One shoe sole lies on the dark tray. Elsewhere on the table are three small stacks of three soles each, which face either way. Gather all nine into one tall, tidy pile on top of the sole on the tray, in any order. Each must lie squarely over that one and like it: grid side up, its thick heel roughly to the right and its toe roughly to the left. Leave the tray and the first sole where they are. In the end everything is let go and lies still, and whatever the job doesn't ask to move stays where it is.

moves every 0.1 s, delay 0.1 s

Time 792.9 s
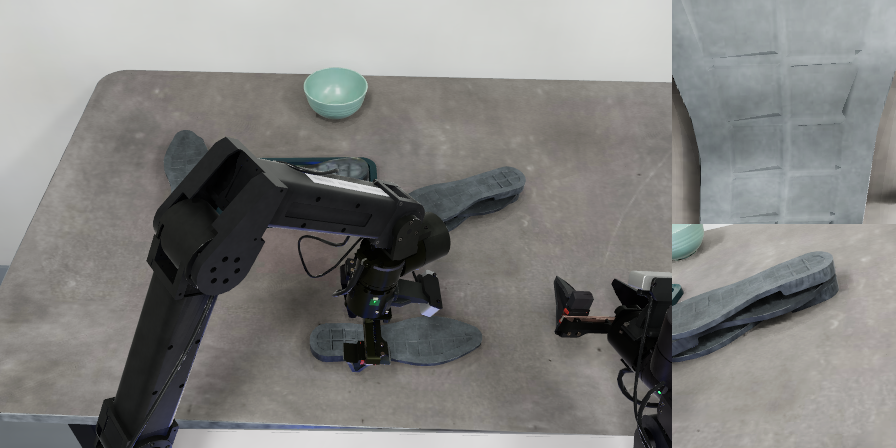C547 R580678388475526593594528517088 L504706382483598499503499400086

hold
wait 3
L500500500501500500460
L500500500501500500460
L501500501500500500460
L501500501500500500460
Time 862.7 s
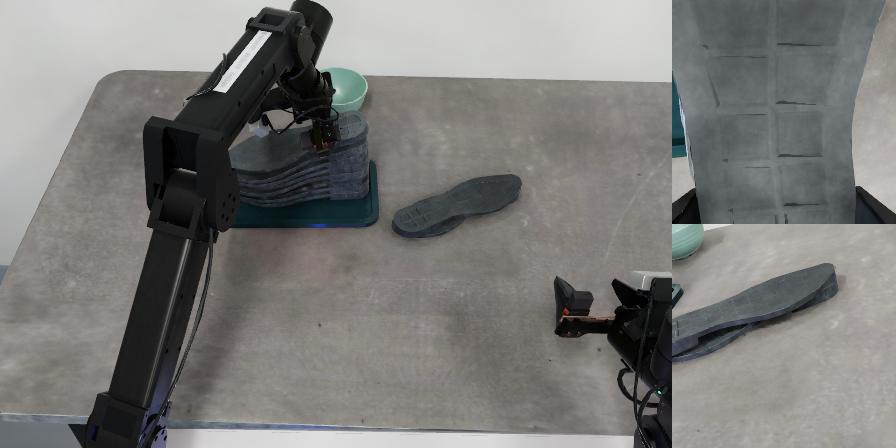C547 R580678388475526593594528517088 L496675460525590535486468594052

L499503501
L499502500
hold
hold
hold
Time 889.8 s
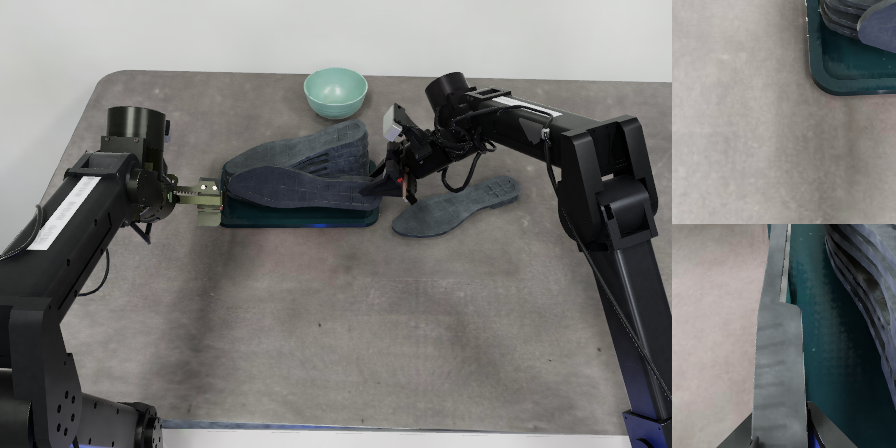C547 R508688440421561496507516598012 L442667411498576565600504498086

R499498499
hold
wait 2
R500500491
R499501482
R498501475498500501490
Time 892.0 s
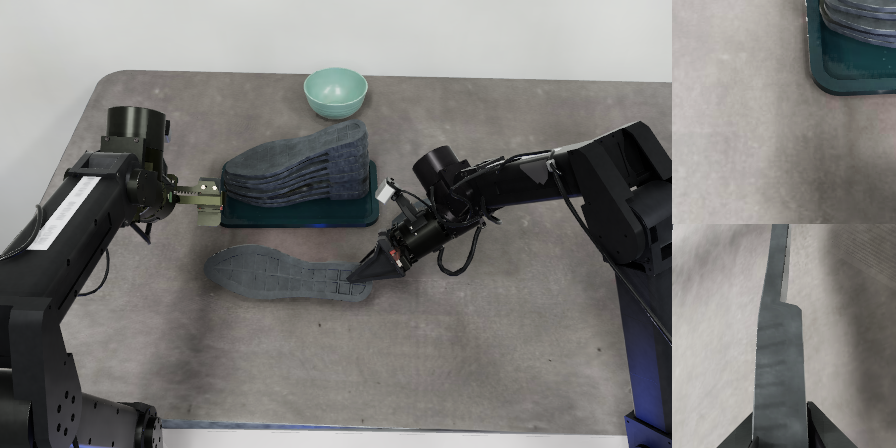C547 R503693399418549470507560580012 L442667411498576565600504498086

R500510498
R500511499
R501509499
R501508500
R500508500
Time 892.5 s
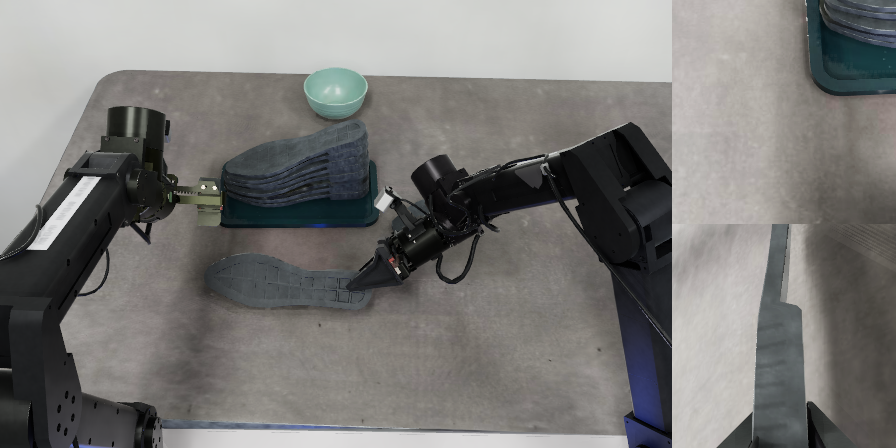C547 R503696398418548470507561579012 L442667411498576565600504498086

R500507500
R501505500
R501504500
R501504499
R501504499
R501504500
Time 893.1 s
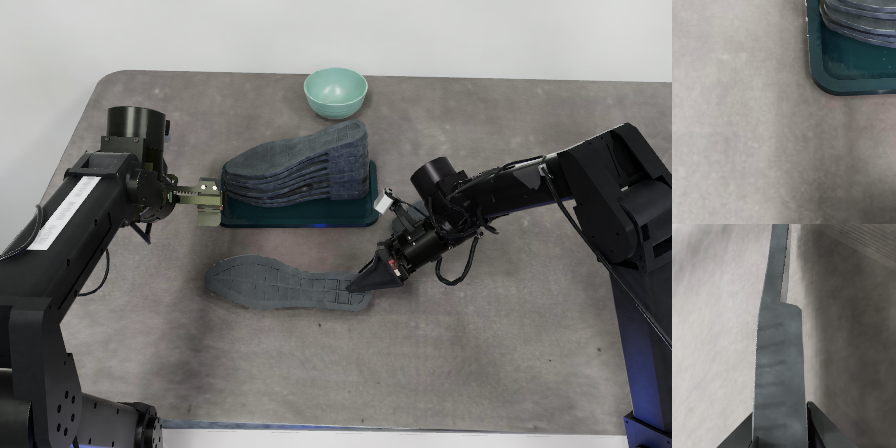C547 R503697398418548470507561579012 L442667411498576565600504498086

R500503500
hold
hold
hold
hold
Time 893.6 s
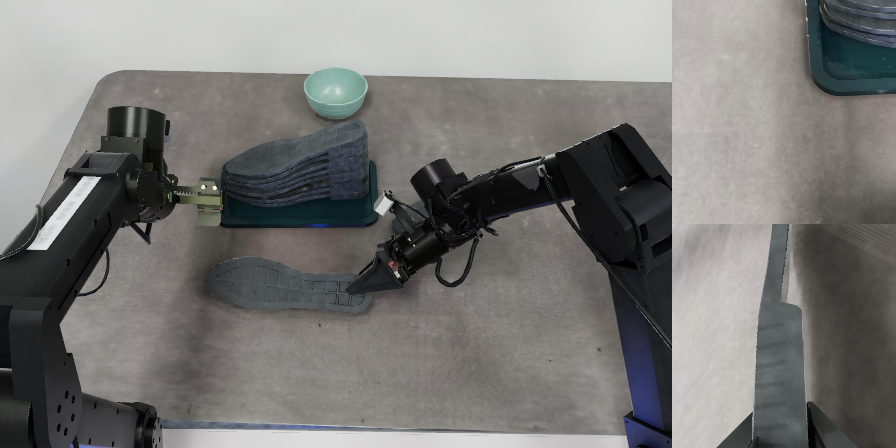C547 R503698398418548470507561579012 L442667411498576565600504498086

R500500500500500500540
R500500500500500500540
R501501500500500500540
R501502501500501499520
R501502501500501499506
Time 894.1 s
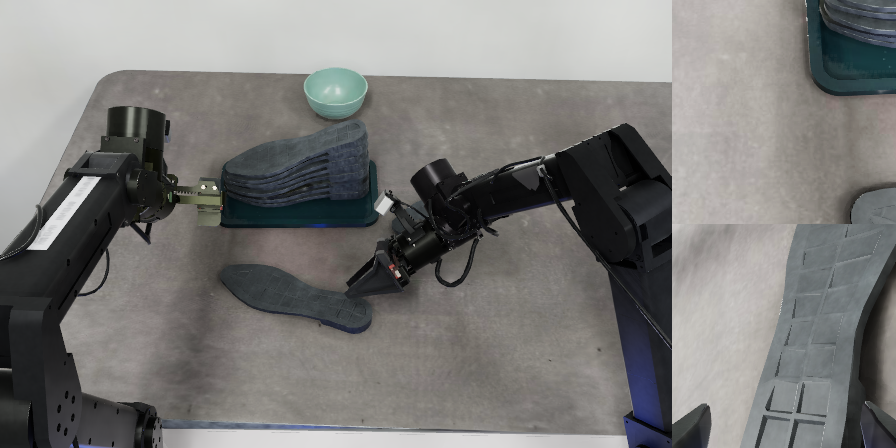C547 R502697398417547469506562579057 L442667411498576565600504498086

R501502501
R501502501
R501502501
R509501501
R516500502
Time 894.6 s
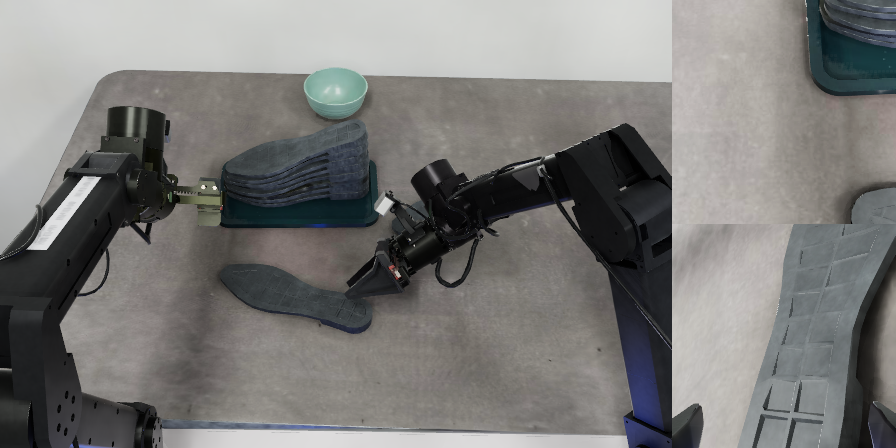C547 R503698398418548469507562578060 L442667411498576565600504498086

R524497502
R525493500
R520492498
R522483496
R527473495
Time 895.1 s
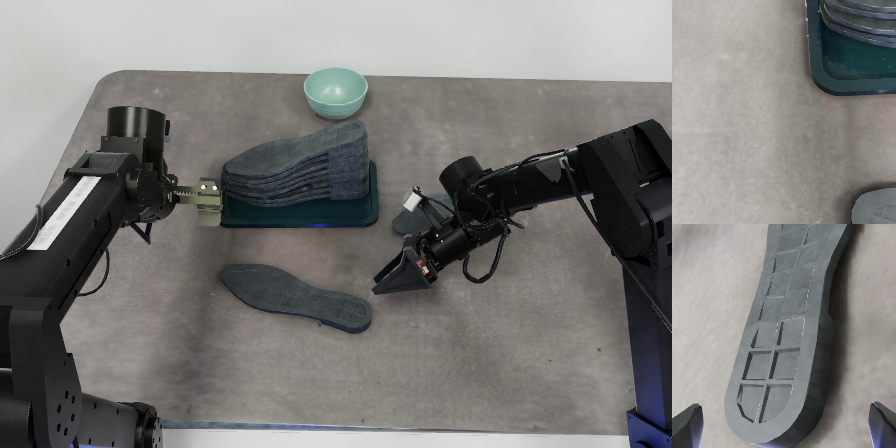C547 R513697399418549471509562578060 L442667411498576565600504498086

R519478496
R507490496
R499497496
R498497497
R499497498
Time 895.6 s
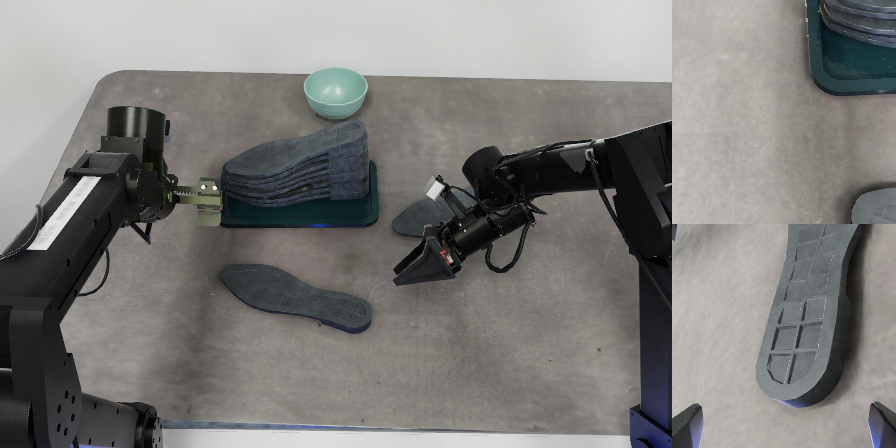C547 R519691399418549471509561578060 L442667411498576565600504498086

R499497498
R499498498
R499498499
hold
hold
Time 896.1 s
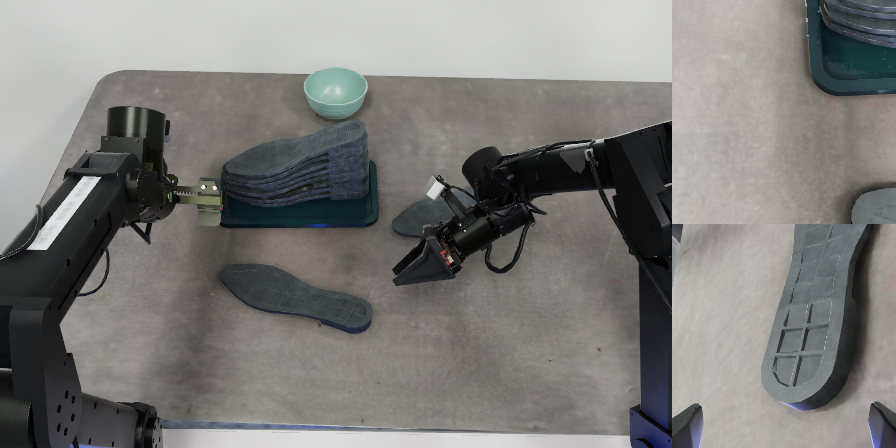C547 R519691398418548470507562578060 L442667411498576565600504498086

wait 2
R509497502501503497528 L505497498498497496500
R517495503503506493528 L511493497496495492500
R528495505504510489516 L519494494493492487500
R534496506504513486500 L523498492490490485500
R537496507504515485500 L525501490488488484500
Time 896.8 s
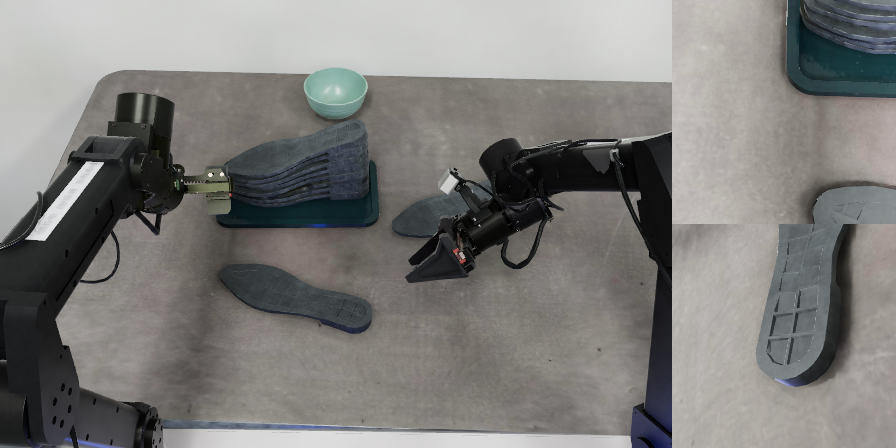C547 R526687399419555478517557580087 L447664410503579561600493504086

R537495507504515486500 L525502490487487484500
R537495507504516486500 L525502490487486485500
R538495506504517486500 L524502490487485486500
R538495506504518487500 L524503490486484488500
R538495507504519487500 L524503490486484489500
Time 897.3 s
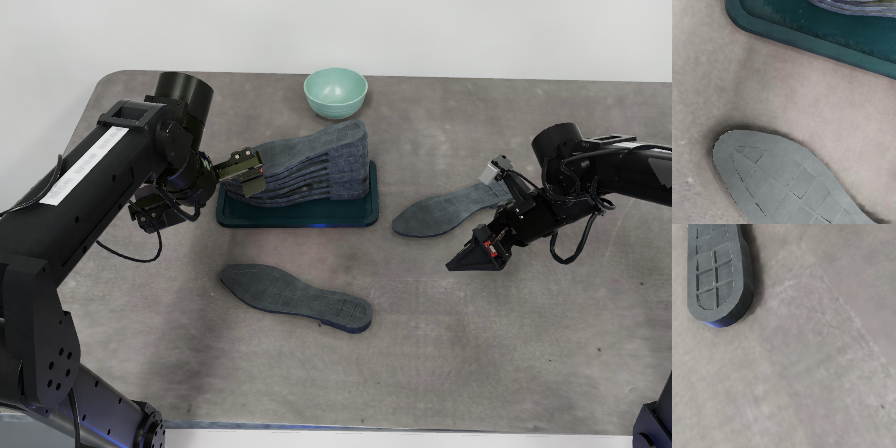C547 R542683401429571502546544577087 L460664407512588547593473526086

R538494508504520488500 L524504489485484490500
R538493508504520489500 L523503489485483491500
R538493508504520489500 L523503490485483492500
R538493508504521489500 L523503490484483493500
R538494507505521490500 L523505489484482495500
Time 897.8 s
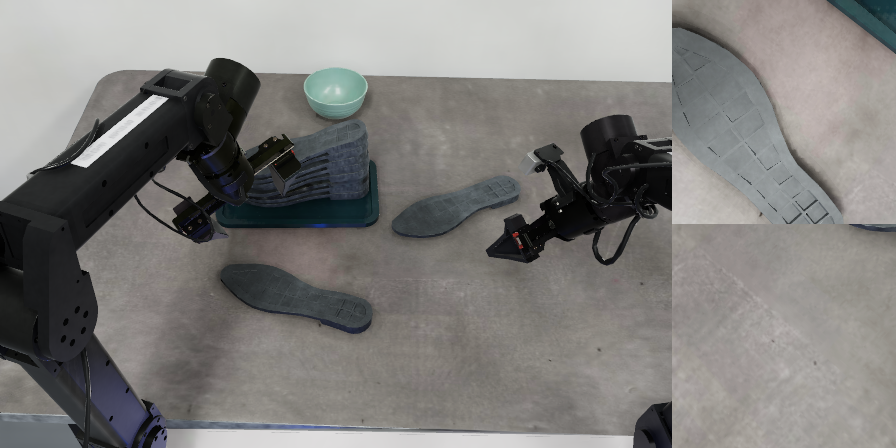C547 R559678404446580526573529562087 L473664404518594530578468553086

R538493507505522491500 L522506488484482496500
R537492508506522492500 L522508489484482498500
R537491509506522492500 L522510489484481499500
R537491509506522492500 L522516489484481500500
R537490509507522492500 L521520489484481501500
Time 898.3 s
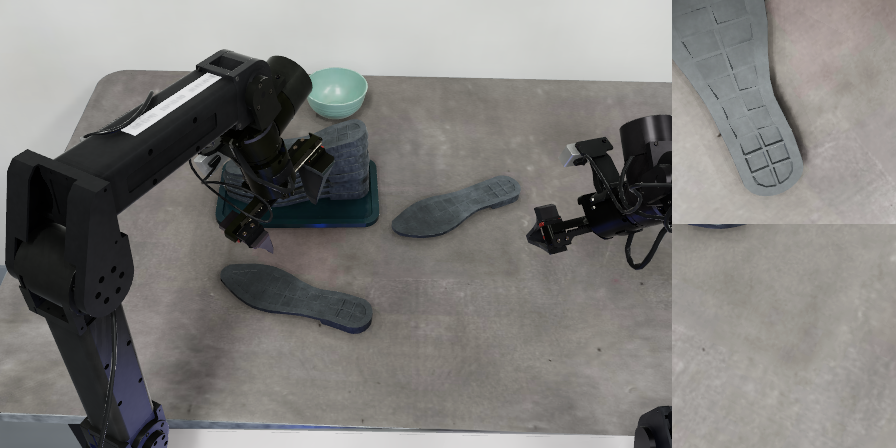C547 R574675406467583546591515538087 L486667400519597513559479578086

R537490508507522493500 L518526490486482502500
R537490508508523494500 L516530491488484503500
R533491507507521495500 L511535493490487504500
R528491507507518495500 L507537495492490503500
R522493506505514496500 L503538497495493503500
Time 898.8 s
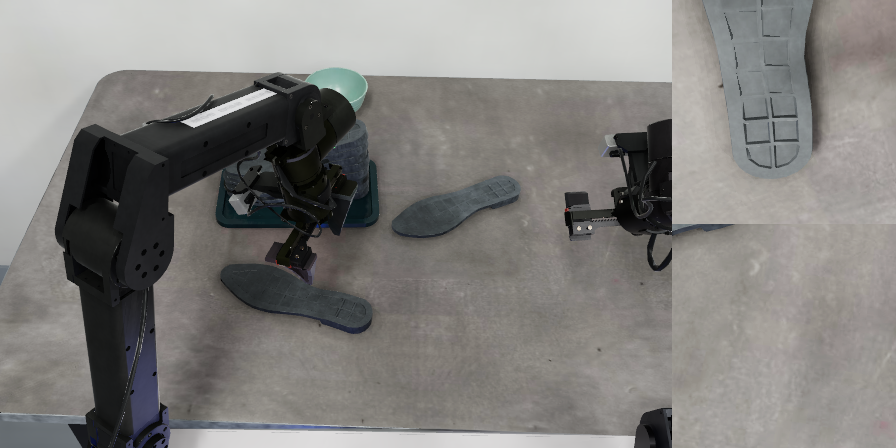C547 R589671408490580559599504511087 L495680397516599498539495592086

R519494505505511497500 L501538498497495502500
R514495504504508498500 L500537498498497502500
R510495504503506498500 L498532499
R508497503502505499500 L498525499
R507497503502505499500 L497521499
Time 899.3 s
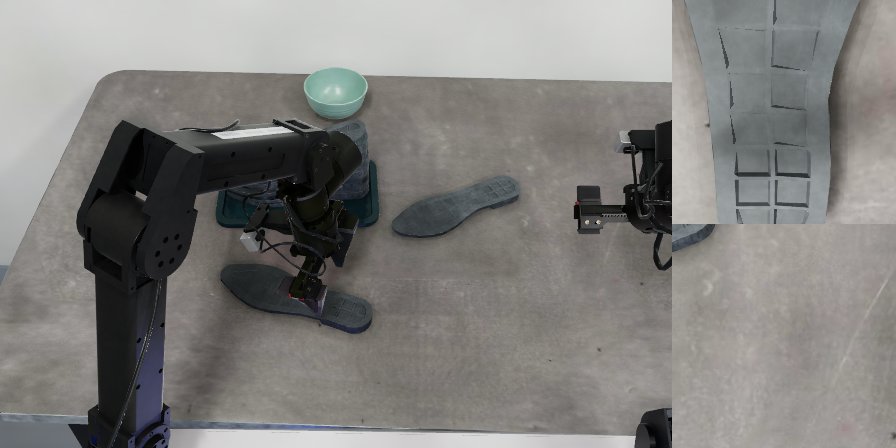C547 R593670409498578563600501501087 L497695397515599496534499594086

R506497503502504499500 L496519498
R505497503502503499500 L496516498
R504497503502503499500 L496513498
R504497503502503499500 L495511497
R504498503 L495511497
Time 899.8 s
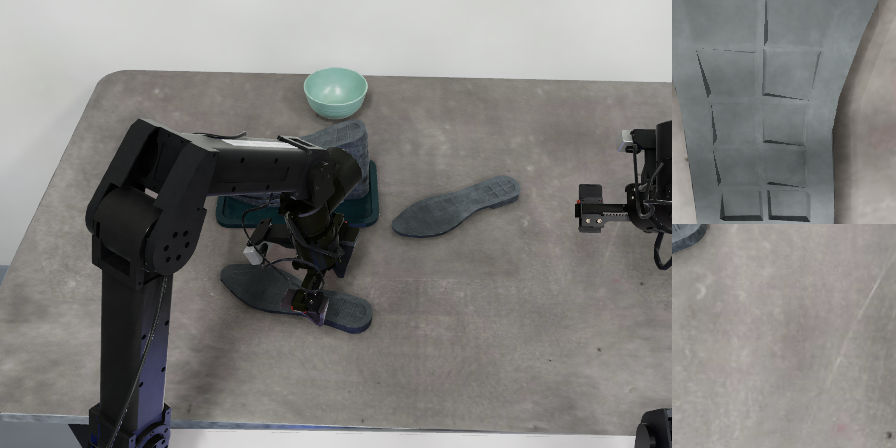C547 R594669409500578563600501499087 L497702398516599497534498594086

R502499502 L495511497498500502500
L495509497
L495508496
L495508496
L495507496498500503500
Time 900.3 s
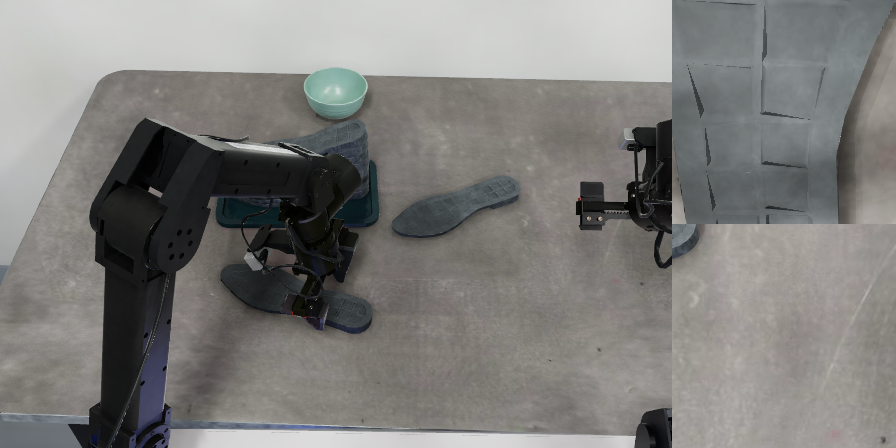C547 R595669410501577564600501497087 L497705398516599496534498594086

L495505497498500503500
L495503497
L495503497
L495503496
L495503496
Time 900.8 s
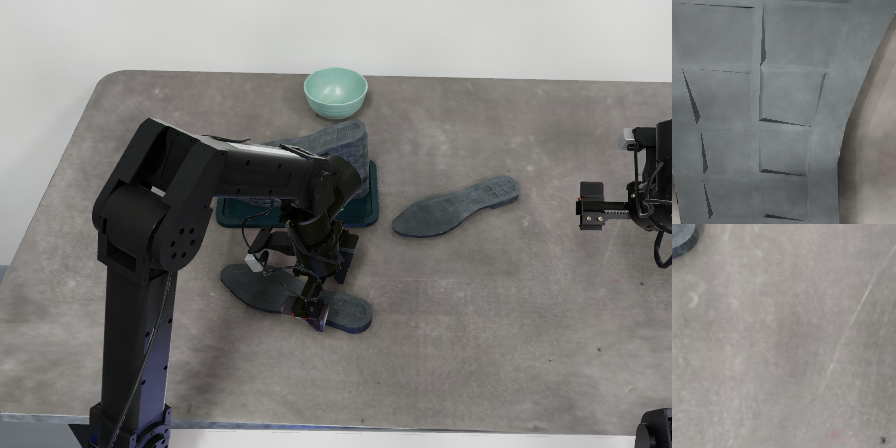C547 R595669410502577564600501497087 L497706398515599496534499594086

L495502497
L497502498
L498501499
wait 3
L502500497500502498500
L506499495500504496500
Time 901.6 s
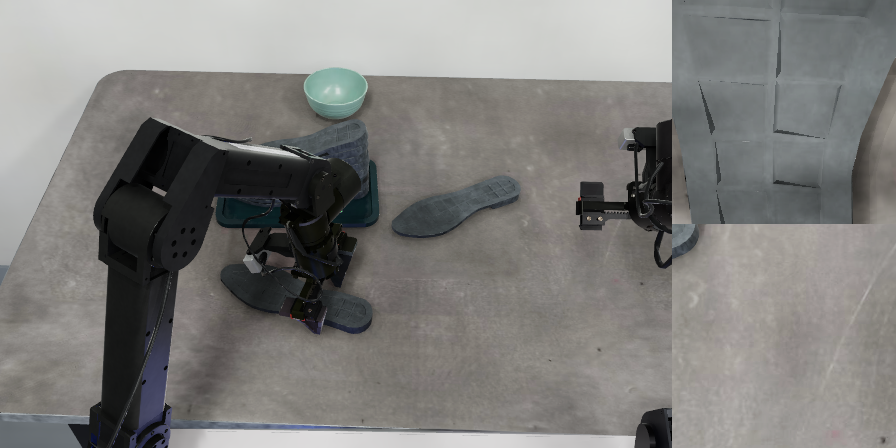C547 R595669410502577564600501497087 L496706397514599495534500594086

L505499496499504497460
L504499498500502498460
L503499500500501498460
L502500500500501498460
L502499499500501499460
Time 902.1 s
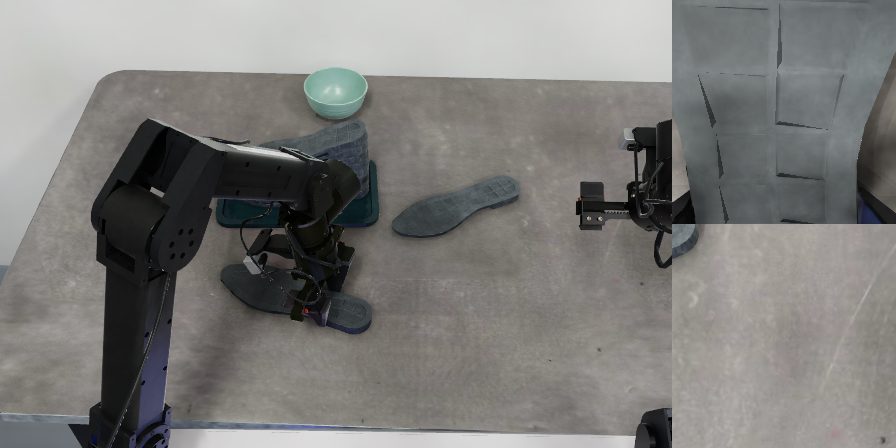C547 R595669410502577564600501497087 L497706396515599495536499593053

L503499499500501499460
L502500500500501499460
L502492500
L502484500
L501468508501497498490
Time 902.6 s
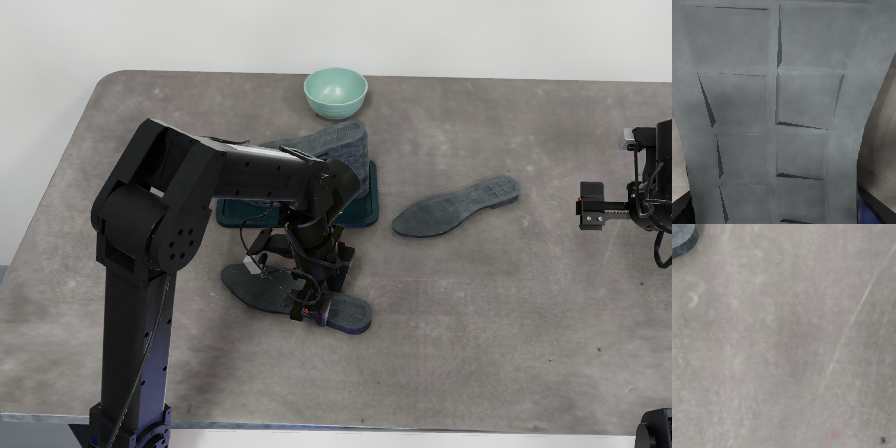C547 R595669410502577564600501497087 L497705396516599494537500593053

L501457517503493496490
L500470514502494497490
L499488505500496499490
L499498499
hold
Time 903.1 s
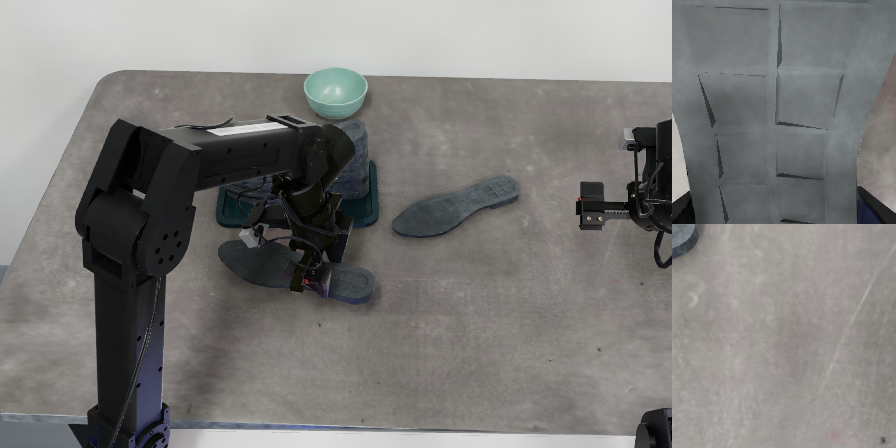C547 R595669410502577564600501497087 L497694400520598497533497594053

L500499501
L500499502
L500499502
hold
hold
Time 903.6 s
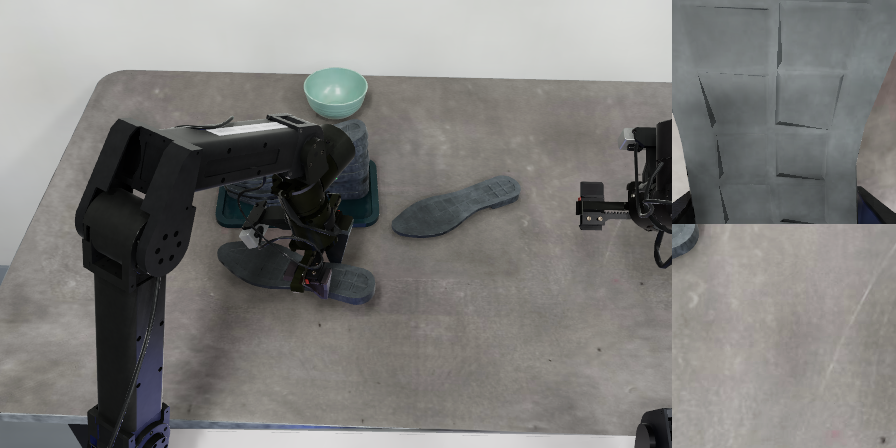C547 R595669410502577564600501497087 L497694400520598496532497595053

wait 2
L500495509501498499490
L499491517502496498490
L497487526503494496490
L497485529502493495490
L497483531502493495490
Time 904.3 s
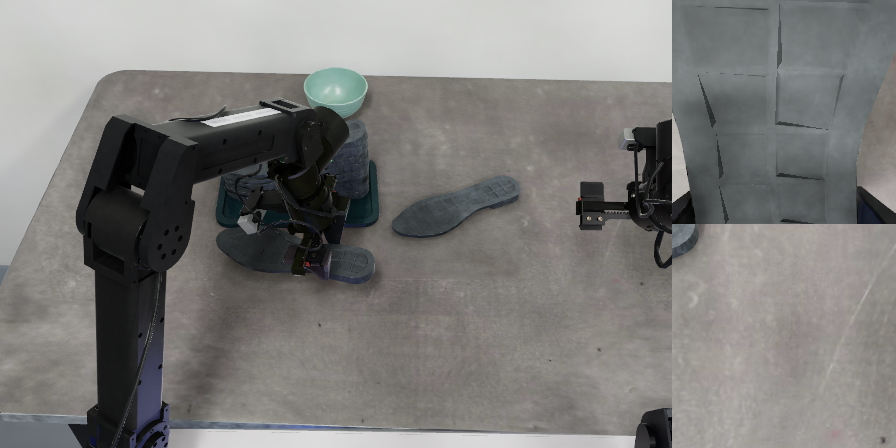C547 R595669410502577564600501497087 L497689407524597501526493596053

L498482530502493495490
L497482529502493495490
L498481530502493495490
L498481530502493495490
L498481529502493495490
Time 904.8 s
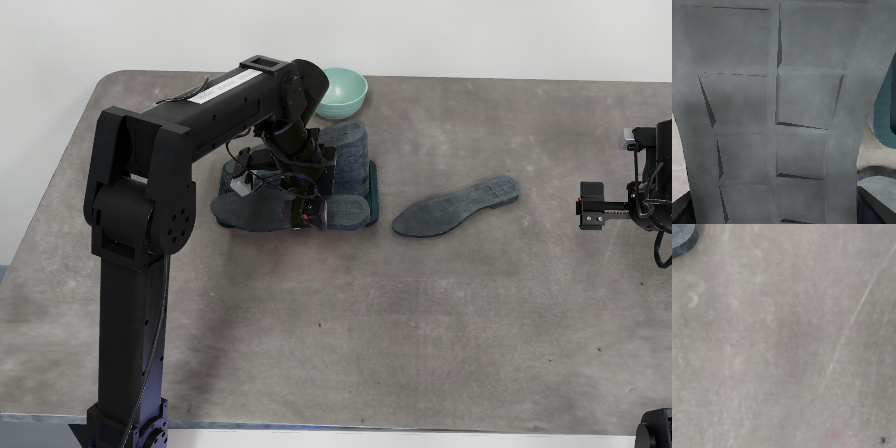C547 R595669410502577564600501497087 L495680423530595509513486598053

L498481529502493495490
L498481529502493495490
L498483530502493494490
L498484530502493494490
L497486532502493494490
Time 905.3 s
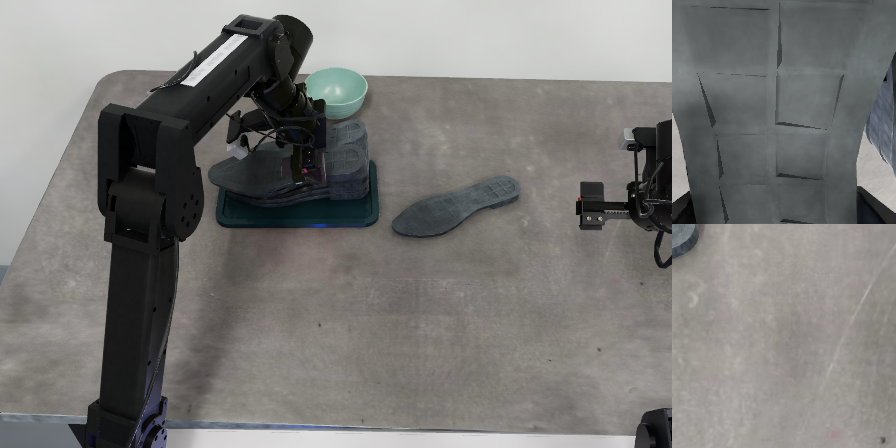C547 R595669410502577564600501497087 L494671438536592518500481598053

L497487533502493495490
L498494532502493495490
L499500527502494495490
L500502522501496496490
L502505518502498497490
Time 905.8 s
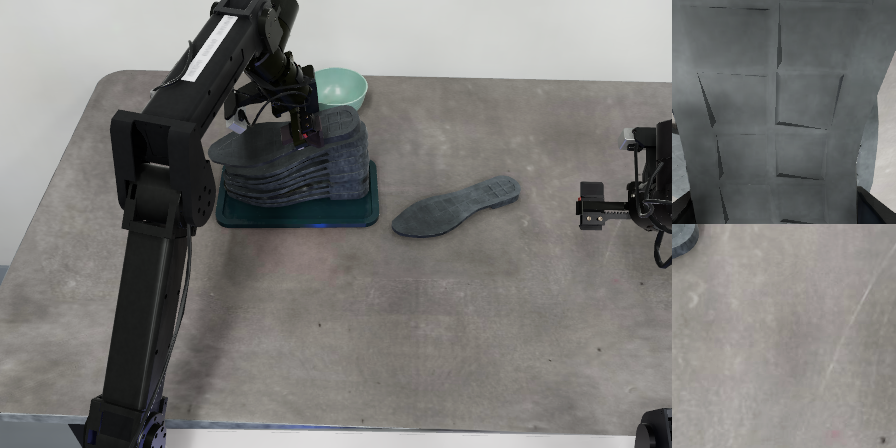C547 R595669410502577564600501497087 L493667453540588526488477597053

L502509513
L503509511501499498490
L502507510
L502506509
L502507507
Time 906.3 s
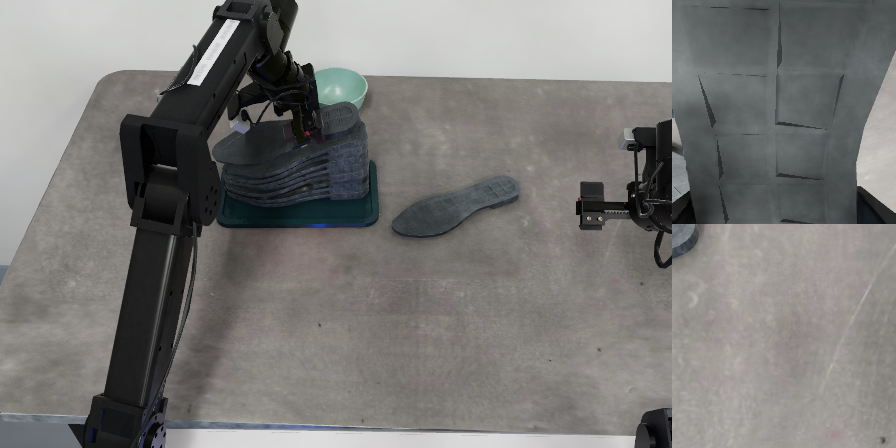C547 R595669410502577564600501497087 L493670458540587528485476596053

L503507506
L503505505
L503506505
L503505505
L503503504
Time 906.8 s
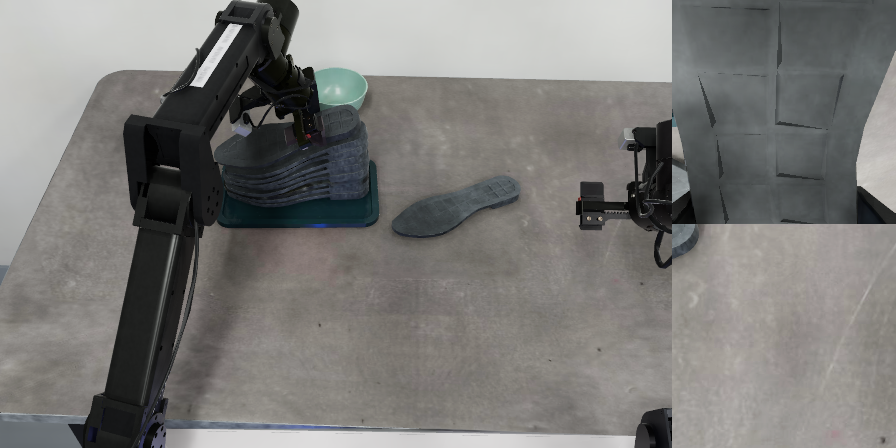C547 R595669410502577564600501497087 L493672459540587528485477596053

L502501503
L502501503
L502501503
L502501502
L501501502
L501500501
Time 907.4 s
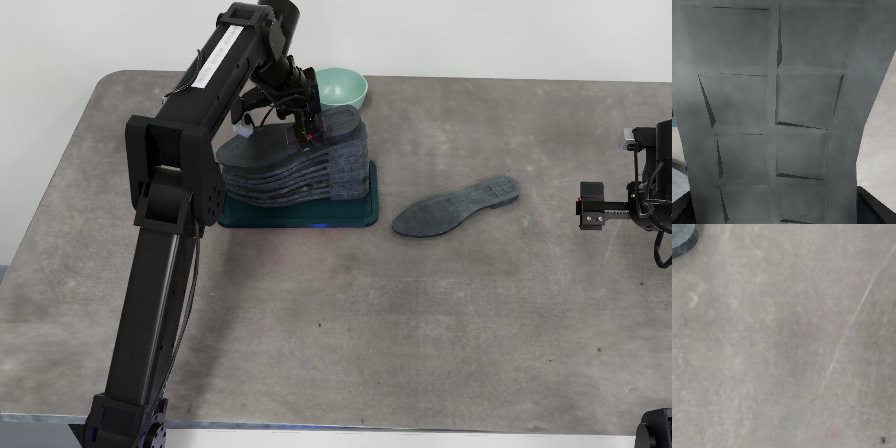C547 R595669410502577564600501497087 L493673460541587528485476596053

hold
hold
L500500500500500500514
L500500500500500500512
L500501500500500500510
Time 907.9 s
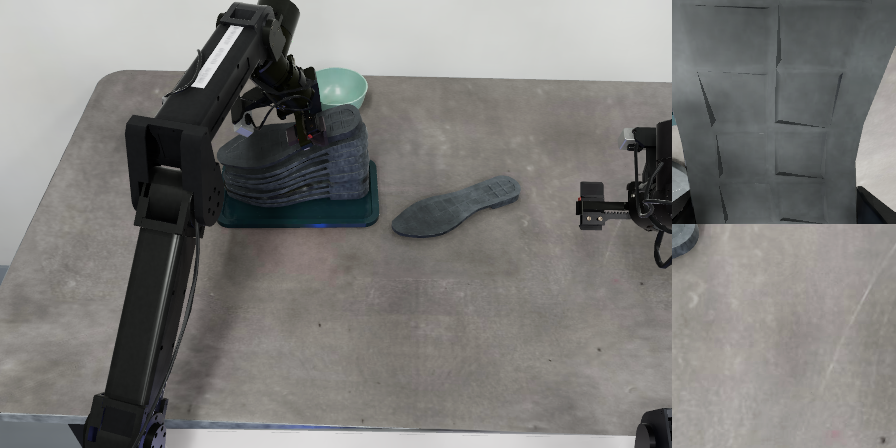C547 R595669410502577564600501497087 L494673460541586528485476596058

hold
hold
hold
L494490494500500500524
L488480489500500500524
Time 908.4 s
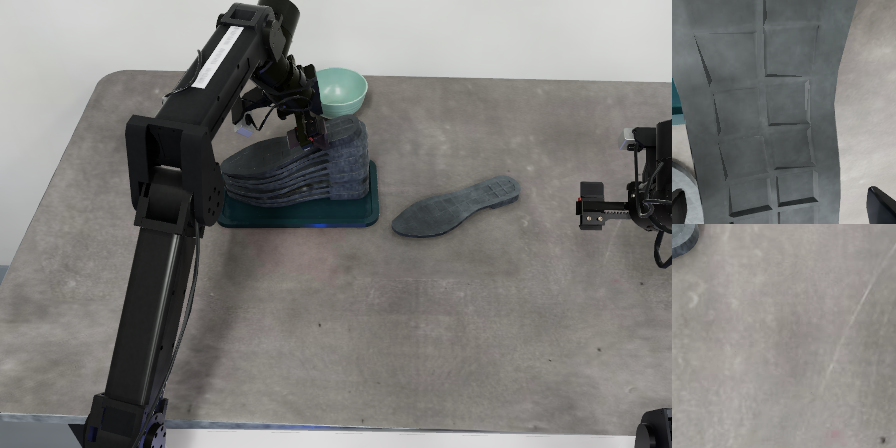C547 R595669410502577564600501497087 L494673460541587528485476596068

L480464483500500500514
L476456478
L484472484
L494490491
L501503496
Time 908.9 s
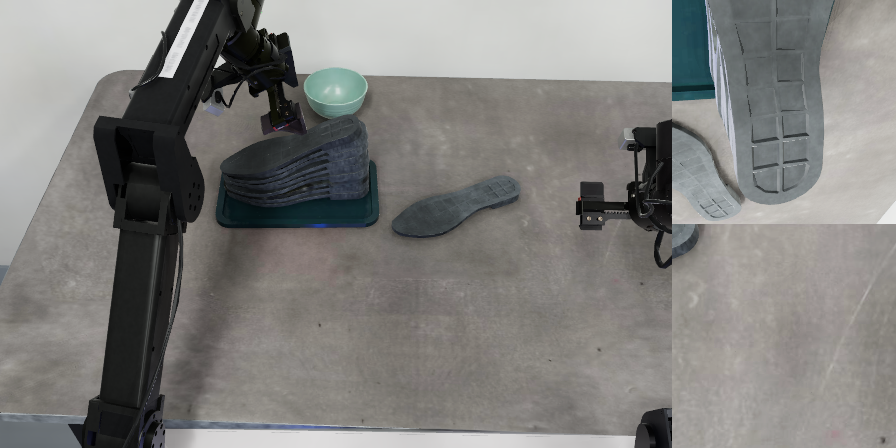C547 R595669410502577564600501497087 L485658454541586530484475595086

L502502498
hold
hold
L500502499
hold
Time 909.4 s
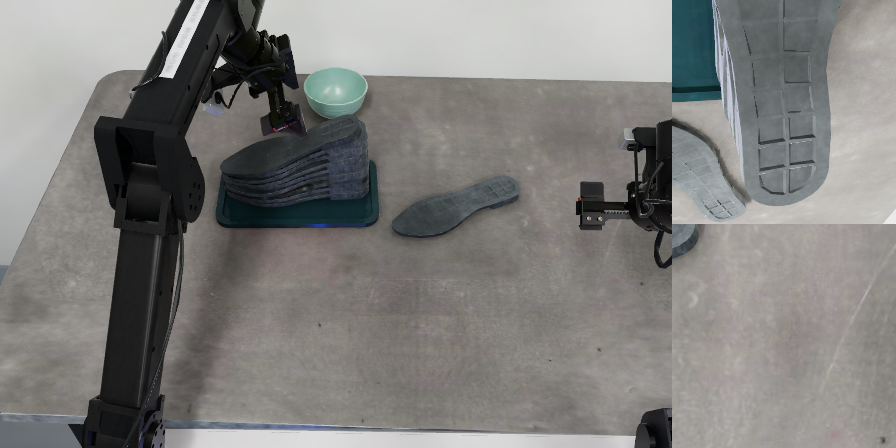C547 R595669410502577564600501497087 L485658454541586529484476596086

hold
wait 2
L504501500503504501500
L508502500505509502500
L514500502509514504500
L516499502511517504500
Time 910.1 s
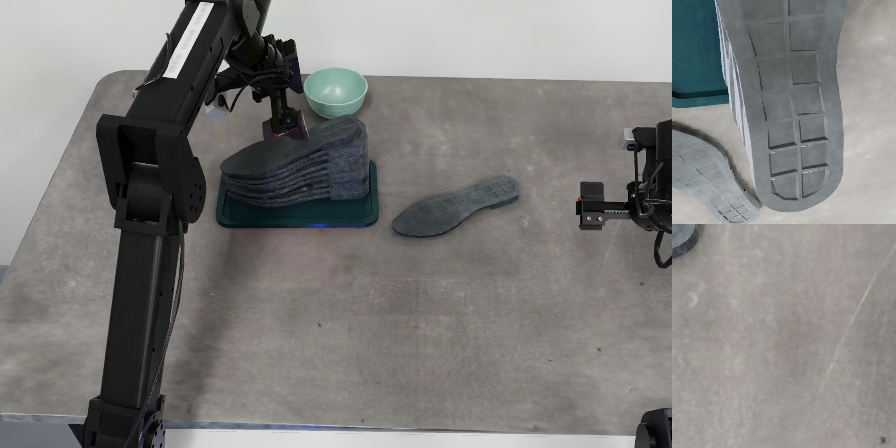C547 R595669410502577564600501497087 L487660453542586528492473596086

L516501502511519505500
L515500502512519505500
L515500502512519505500
L516500501512518505500
L516498501513518505500
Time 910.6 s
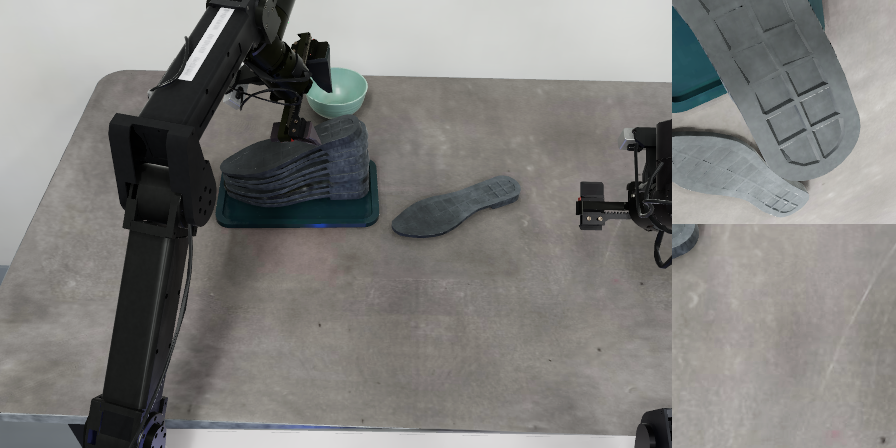C547 R595669410502577564600501497087 L495661453545585528521459589086

L515498501513519505500
L515494501513519505500
L515494501513518505500
L515496500513518506500
L515497500513518506500
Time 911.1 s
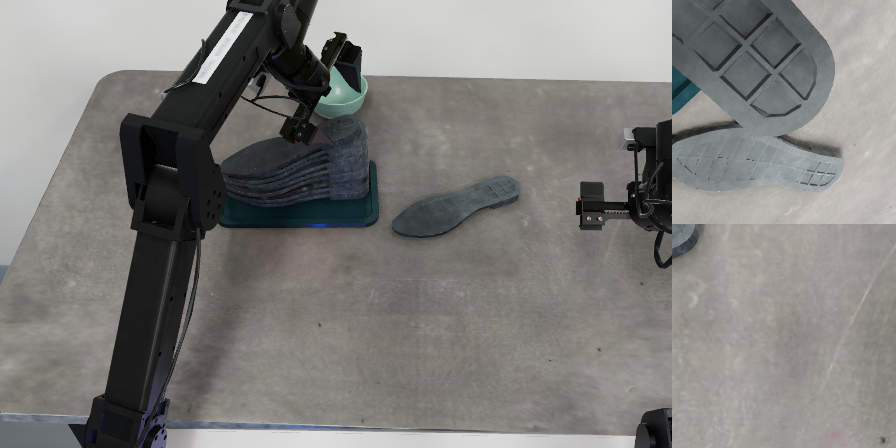C547 R595669410502577564600501497087 L503660452548583529548447570086

L515496500513518505500
L515495501513518505500
L515494500513518505500
L515494499513519505500
L515493499514518505500
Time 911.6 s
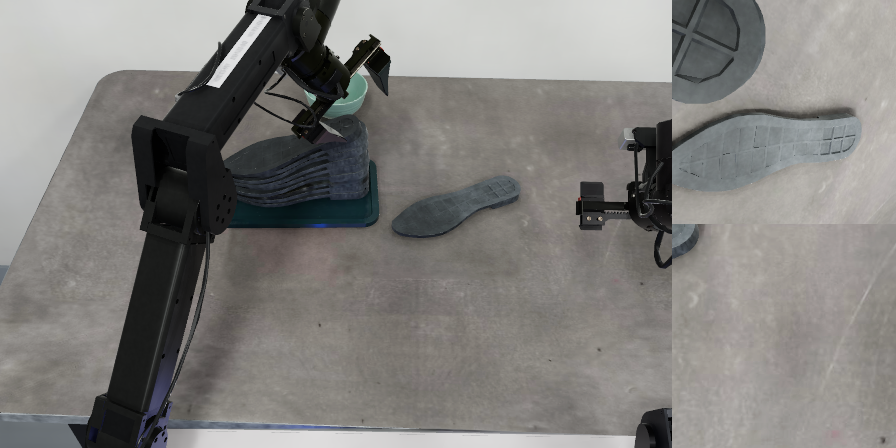C547 R595669410502577564600501497087 L511659450550581530569442543086

L515493499514518506500
L515492499514518505500
L514491498514518505500
L514494498513518505500
L515493499514518505500
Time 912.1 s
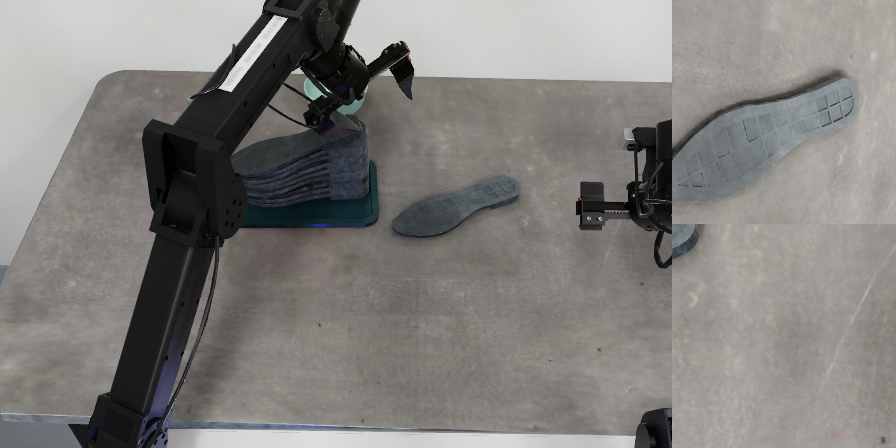C547 R595669410502577564600501497087 L517656448553579530581442510086

L516496498514518505500
L516497498514517505500
L516499501514517505500
L517500502515517505500
L517505502515517505500
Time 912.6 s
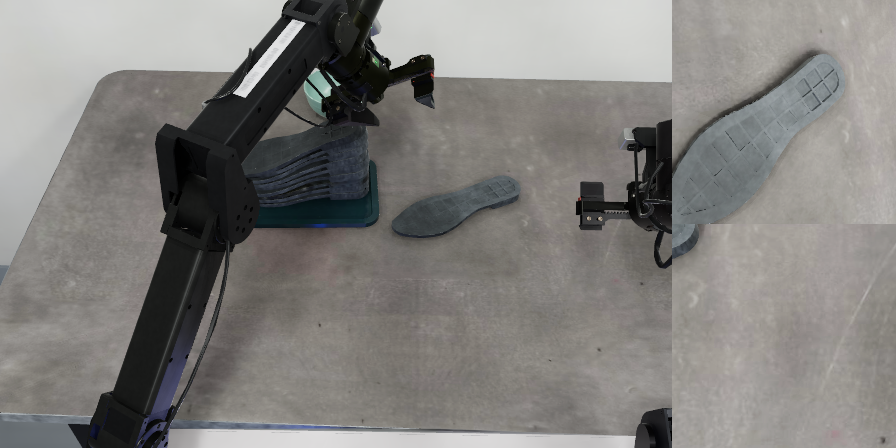C547 R595669410502577564600501497087 L525656446555578530583450476086

L519507502515518504500
L519508504516518504500
L520510505516518503500
L521517505515517503500
L522521506515517503500
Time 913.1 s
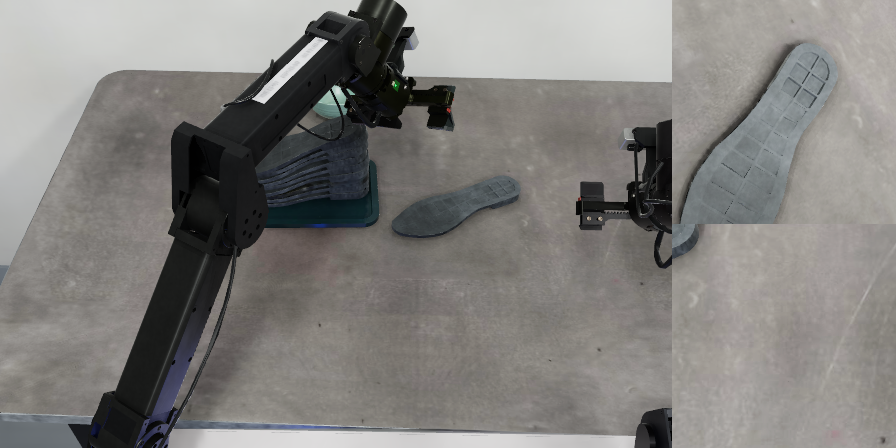C547 R595669410502577564600501497087 L533662446557576530576465445086

L522525507515516503500
L521526507514515502500
L520527507513513502500
L519527507512512502500
L519528507511511501500
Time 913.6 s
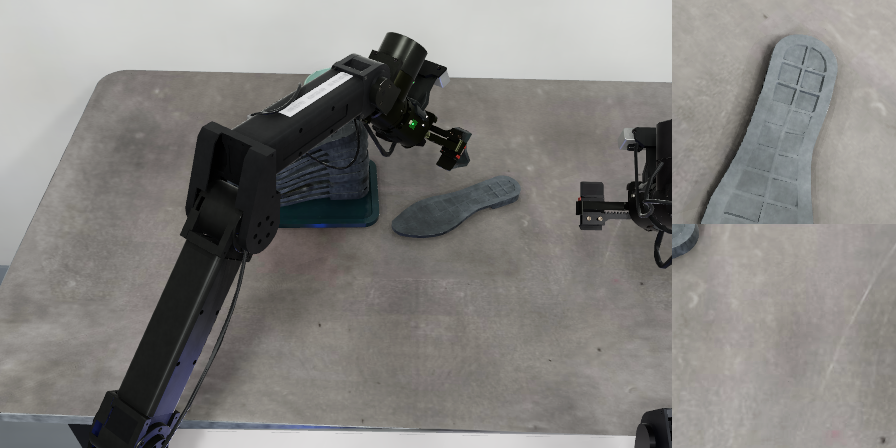C547 R595669410502577564600501497087 L541677448560574530561481423086

L518528506511510501500
L518528506510509501500
L519528507510509501500
L517527507508508500500
L515522507507506500500
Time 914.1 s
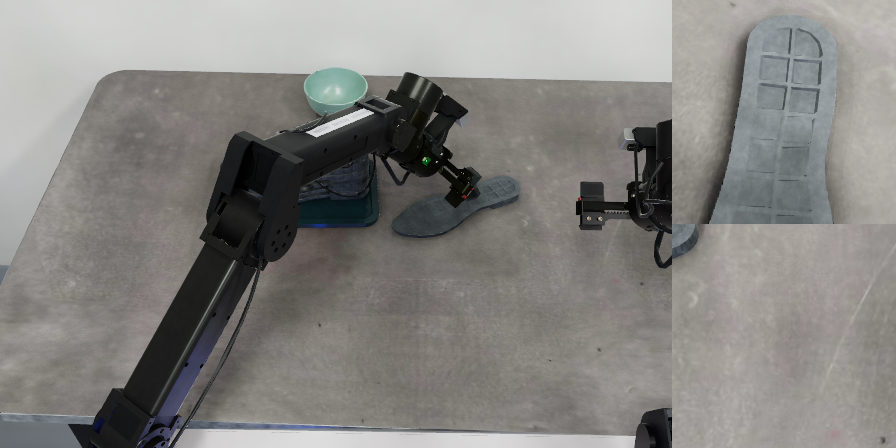C547 R595669410502577564600501497087 L549693449562573529549493413086

L513514506506504499500
L512510505505503499500
L510508505504502499500
L507508505503501499500
L506506504
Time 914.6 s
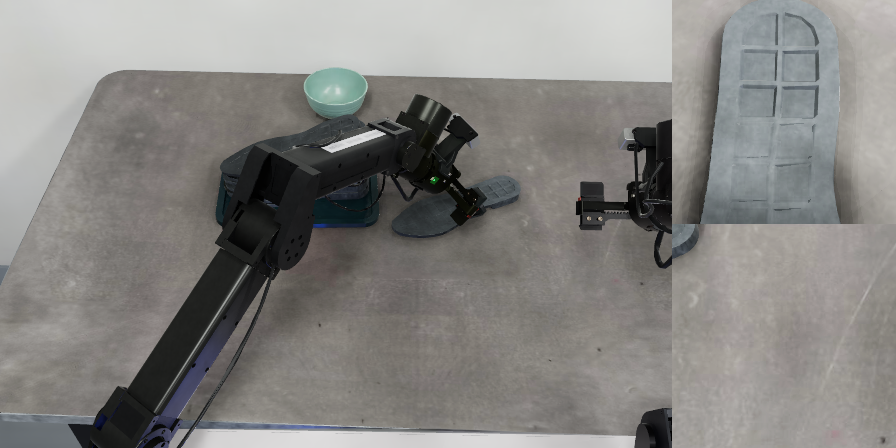C547 R595669410502577564600501497087 L553701450562572530544499410086

L506504504
L506503504
L506504504502501499500
L505502503
L504502502
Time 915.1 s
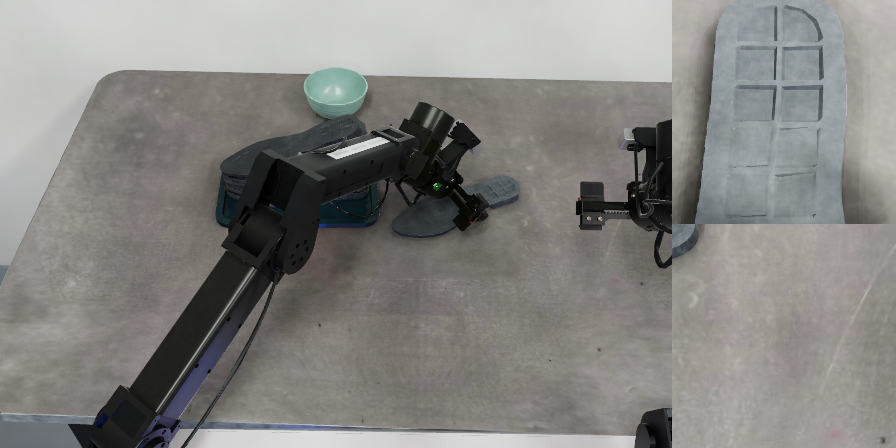C547 R595669410502577564600501497087 L555705451563572530543500410086

L504501503
L504500503
L503499502
L502498502
L502498502
